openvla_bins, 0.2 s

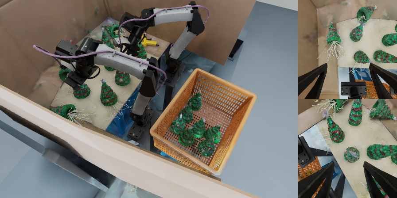R -135 -241 1035, -50 68 53, -48 -73 48, 62. L -309 -87 844, -39 30 87, 45 -76 47, 90. Camera 968, 0 -53 -85

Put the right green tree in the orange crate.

119 128 133 129 131 129 178 128 128 128 128 128 128 255
